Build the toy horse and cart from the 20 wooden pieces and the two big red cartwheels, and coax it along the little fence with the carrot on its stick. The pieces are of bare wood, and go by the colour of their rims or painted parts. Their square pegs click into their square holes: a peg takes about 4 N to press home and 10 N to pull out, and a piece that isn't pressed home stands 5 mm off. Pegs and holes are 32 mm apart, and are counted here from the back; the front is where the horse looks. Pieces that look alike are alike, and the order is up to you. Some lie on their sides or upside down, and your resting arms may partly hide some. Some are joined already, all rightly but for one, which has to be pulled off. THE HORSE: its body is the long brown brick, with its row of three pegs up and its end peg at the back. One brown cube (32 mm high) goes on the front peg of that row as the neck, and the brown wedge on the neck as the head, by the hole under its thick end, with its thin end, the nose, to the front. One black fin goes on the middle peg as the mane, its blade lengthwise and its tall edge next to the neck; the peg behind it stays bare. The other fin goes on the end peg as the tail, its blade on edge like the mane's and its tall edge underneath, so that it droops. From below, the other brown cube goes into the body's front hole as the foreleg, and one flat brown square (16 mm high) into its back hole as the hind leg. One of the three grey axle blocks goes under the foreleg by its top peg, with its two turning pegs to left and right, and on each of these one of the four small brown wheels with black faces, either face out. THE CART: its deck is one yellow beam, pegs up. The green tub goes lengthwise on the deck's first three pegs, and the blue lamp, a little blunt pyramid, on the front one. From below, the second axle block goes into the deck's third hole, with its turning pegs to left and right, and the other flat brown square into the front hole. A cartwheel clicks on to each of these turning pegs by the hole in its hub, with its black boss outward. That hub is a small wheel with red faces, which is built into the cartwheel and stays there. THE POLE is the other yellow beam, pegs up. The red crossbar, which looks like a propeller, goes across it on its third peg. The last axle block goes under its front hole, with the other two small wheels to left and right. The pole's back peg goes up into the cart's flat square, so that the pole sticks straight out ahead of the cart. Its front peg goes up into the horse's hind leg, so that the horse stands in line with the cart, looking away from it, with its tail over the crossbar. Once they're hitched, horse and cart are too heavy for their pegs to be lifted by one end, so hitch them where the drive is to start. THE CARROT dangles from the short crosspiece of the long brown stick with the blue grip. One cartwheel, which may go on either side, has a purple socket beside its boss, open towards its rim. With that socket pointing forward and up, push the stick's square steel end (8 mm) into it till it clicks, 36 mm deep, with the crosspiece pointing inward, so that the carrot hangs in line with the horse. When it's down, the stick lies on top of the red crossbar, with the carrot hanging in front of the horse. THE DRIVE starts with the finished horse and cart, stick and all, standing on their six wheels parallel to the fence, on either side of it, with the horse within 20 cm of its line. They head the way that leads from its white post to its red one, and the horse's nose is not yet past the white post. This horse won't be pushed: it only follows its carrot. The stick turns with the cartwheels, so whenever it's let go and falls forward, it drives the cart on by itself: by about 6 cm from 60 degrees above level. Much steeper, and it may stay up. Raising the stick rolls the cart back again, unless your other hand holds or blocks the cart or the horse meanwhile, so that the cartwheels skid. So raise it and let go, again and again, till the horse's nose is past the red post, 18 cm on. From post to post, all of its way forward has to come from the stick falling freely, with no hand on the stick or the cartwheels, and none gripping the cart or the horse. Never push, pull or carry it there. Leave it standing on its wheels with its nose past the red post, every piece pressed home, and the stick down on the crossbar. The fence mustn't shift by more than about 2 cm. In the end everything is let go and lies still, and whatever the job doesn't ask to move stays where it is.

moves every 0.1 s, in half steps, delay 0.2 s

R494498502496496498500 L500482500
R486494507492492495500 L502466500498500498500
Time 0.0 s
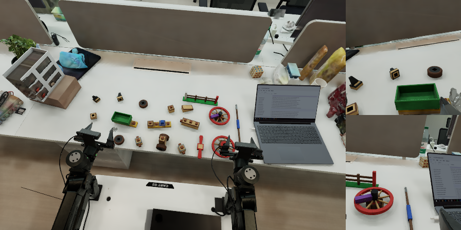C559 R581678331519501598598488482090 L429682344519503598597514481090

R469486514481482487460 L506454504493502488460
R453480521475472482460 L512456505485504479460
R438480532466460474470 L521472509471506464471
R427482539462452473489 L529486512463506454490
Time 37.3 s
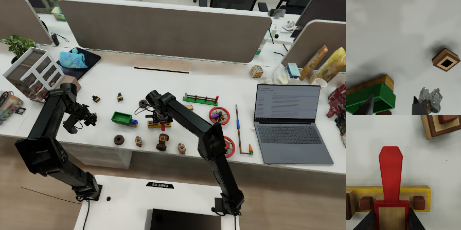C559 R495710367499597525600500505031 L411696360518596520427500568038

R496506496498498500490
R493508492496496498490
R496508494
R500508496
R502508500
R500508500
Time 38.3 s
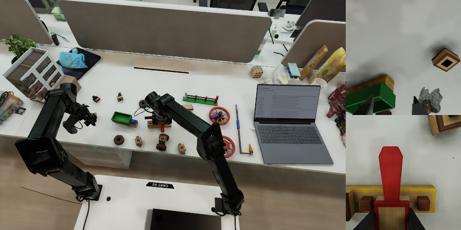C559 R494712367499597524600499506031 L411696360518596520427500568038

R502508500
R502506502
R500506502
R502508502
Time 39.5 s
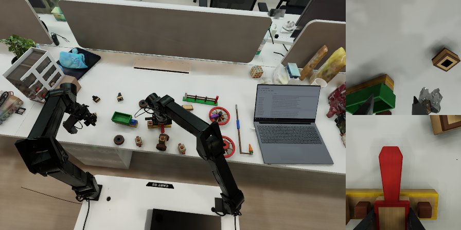C559 R495716367499597524600499506031 L411696360518596520427500568038

R513532481487498493490
R513532481487498493490
R513532483490498495490
R513532483490498495490
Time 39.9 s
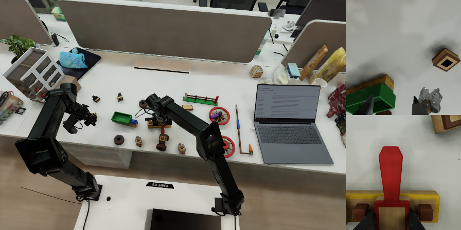C559 R495716367499597524600499506031 L411696360518596520427500568038

R513532483487498493490
R513532483487498493490
R513532483488498495490
R513532483490498495490
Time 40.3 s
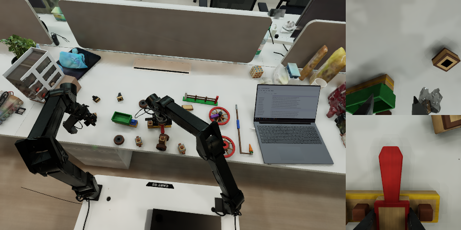C559 R495716367499597524600499506031 L411696360518596520427500568038

R513532481490498495490
R513532481487498493490
R513532483487498493490
R513532483488498495490
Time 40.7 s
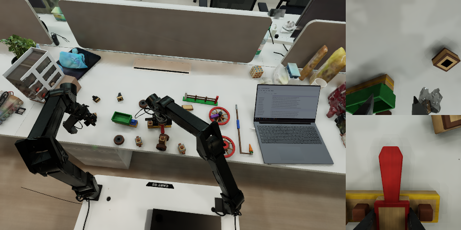C559 R495716367499597524600499506031 L411696360518596520427500568038

R513532483490498495490
R513532483490498495490
R513532481487498493490
R513532481487498493490
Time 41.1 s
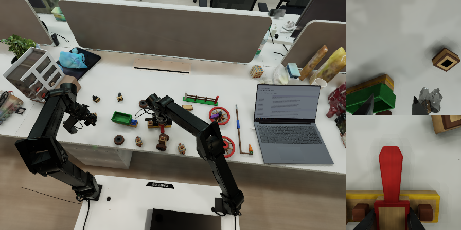C559 R495716367499597524600500506031 L411696360518596520427500568038

R513530483488498495490
R511530483490500495490
R511532483490498495490
R506512494496500498490
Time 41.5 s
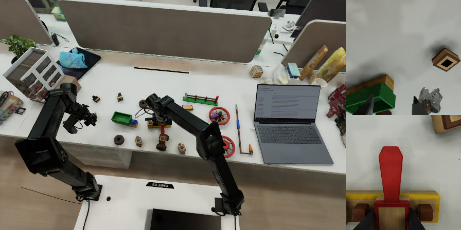C559 R495716367499597524600500506031 L411696360518596520427500568038

R500494504502500500490
R502496504500500500514
R500498502500498500508
R502500502500500500505
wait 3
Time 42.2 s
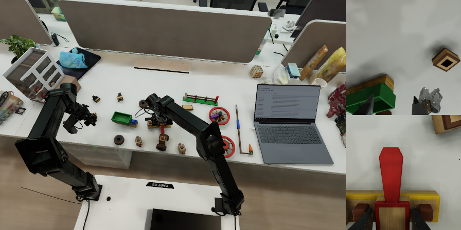C559 R494716367499597524600500506038 L411696360518596520427500568038

R502488498
R502478496
R503464490500498500500
R507456485500496500500
R518442471498492500515
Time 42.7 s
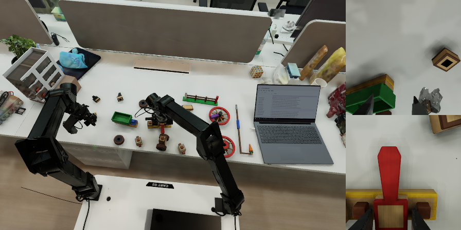C559 R495714366500597523600499506038 L411696360518596520427500568038

R527434460496488500515
R544428441492482501508
R557430424490478499500
R568452409484474495500
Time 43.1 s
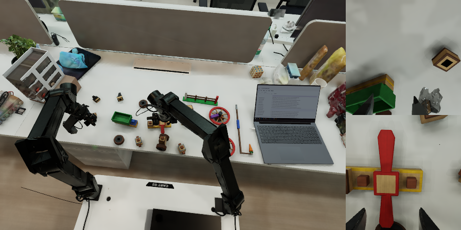C559 R500702359497598521599500512052 L411696360518596520427500568038

R569476403481472493500
R565510403477474494500
R560526410479476493500
R543546433484480495500
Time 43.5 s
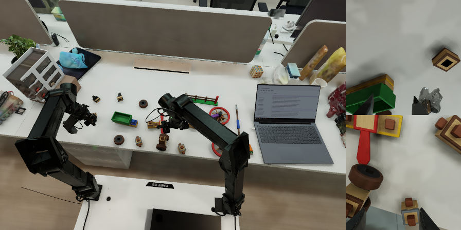C559 R515698339499600507596499529052 L411696360518596520427500568038

R529556454488486499500
R513554479494492500500
R502542494
R496522500
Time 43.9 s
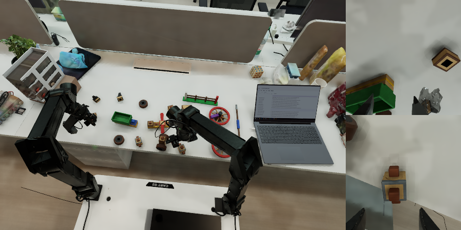C559 R521708331501600500593499536052 L411696360518596520427500568038

R498510498
hold
hold
hold
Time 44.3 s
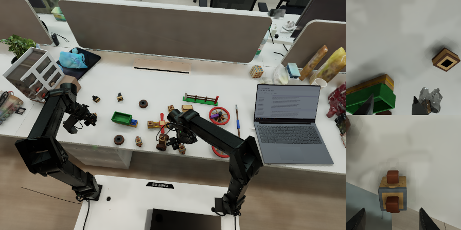C559 R520709331501600501593499537052 L411696360518596520427500568038

hold
R500514496
R498526496498498500500
R498536498
R496540500
R496534502
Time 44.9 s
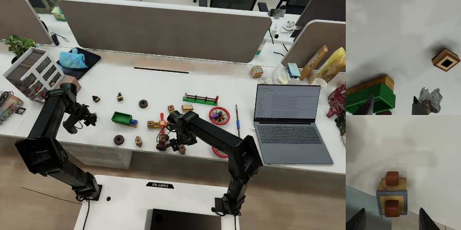C559 R520714330501600500593499537052 L411696360518596520427500568038

R496526502
R498516502
R498510500
R500504500
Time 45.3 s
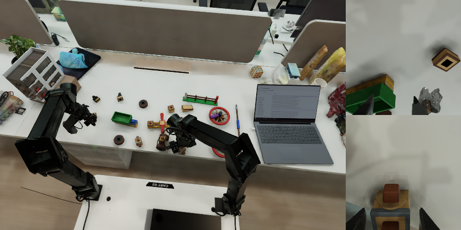C559 R520719330501600500593499537052 L411696360518596520427500568038

R500500500
R500500500500498500460
R500500500500498500460
R500500500500500500462
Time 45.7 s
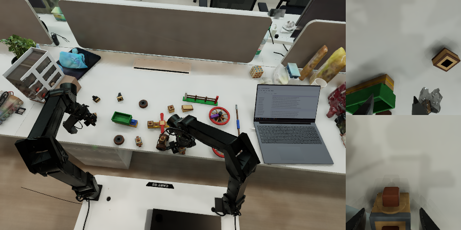C559 R520719331501600500593499538035 L411696360518596520427500568038

R500500500500500500469
R500500500500500500469
R500500500500500500469
hold
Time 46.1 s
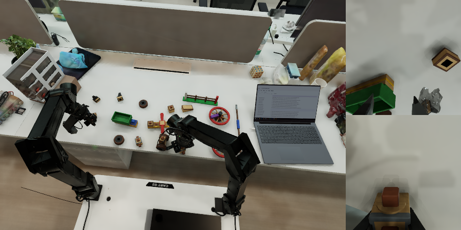C559 R520719331501600500592499538031 L411696360518596520427500568038

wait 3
R500486500 L512506497498506502500
R500474500 L526512492498514504500
R492460505504498506490 L553528480495534510537
R487454509509494509490 L574538469491548517537
R469438522519486521490 L587544456489562521523
R456424533530480530490 L586546446490568525505
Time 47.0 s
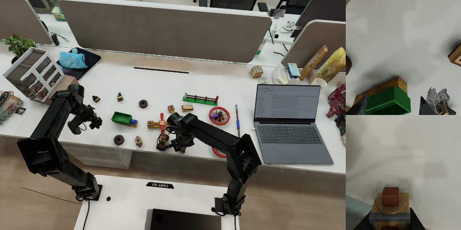C559 R518712332496600504592502540031 L424702355516598511446500584072

R437410546543472539490 L572542443494566524500
R426404553551468543490 L558538446496560522500
R416416558555464540490 L536526463497542516500
R412428560555464538490 L520516477499528512500
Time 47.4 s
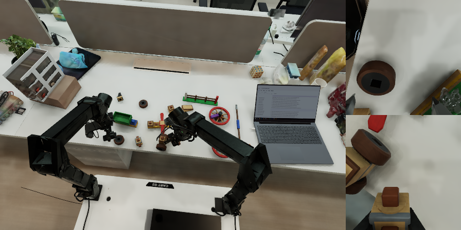C559 R509699339474594523584509554031 L437709345506600502480499598074

R406456561559462536490 L505508490500514506500
R402470561563460536490 L500504496500506504500
R409496552558464530490
R417516546554468526490
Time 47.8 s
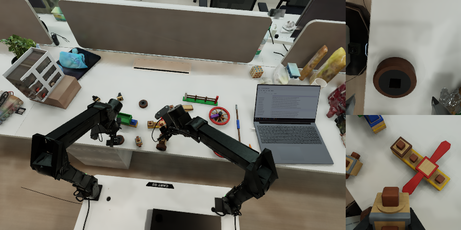C559 R493692348448574542566504575031 L440711343502600501492499600074

R442518528541476519490
R461504519531484514490
R477488512519492511490
R488486507511496507490
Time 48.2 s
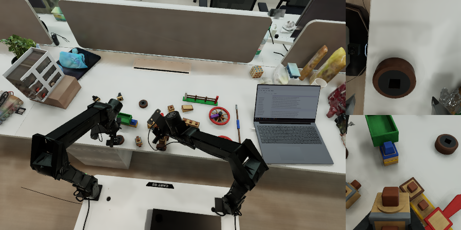C559 R483699354434557549554491584031 L440711343502600501492499600074

R492486505504498504490
R494488504
R494488504
R494490502
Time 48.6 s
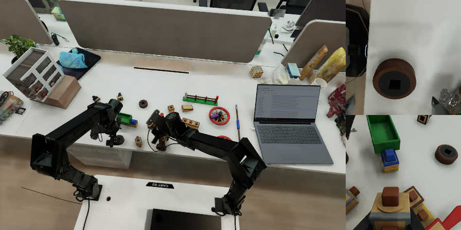C559 R482698354432555549553490584031 L440711343501600501493499600074

R496490502
R496492502
R498494502
R498496502
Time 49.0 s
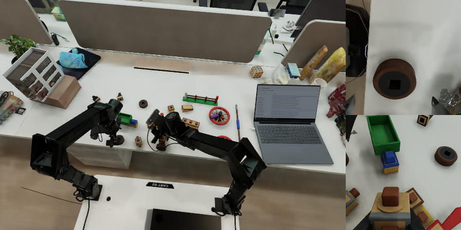C559 R482697354432554549553490584031 L440711342501600501493499600074

hold
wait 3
L500512500
L498526500
L498536500
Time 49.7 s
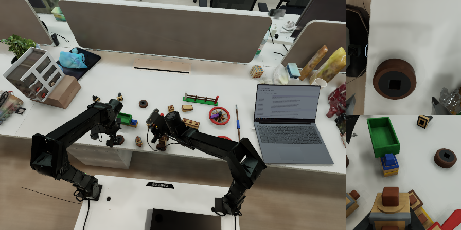C559 R481697355431553550553490584031 L439712342501600500493500600074

L498538504
L500530504
L500524506
L500514504
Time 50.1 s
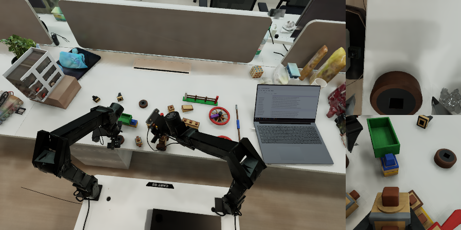C559 R481697355431553550553490584031 L439719342501600500493500600074

L500508504
hold
L498500502
L498498500498498500460
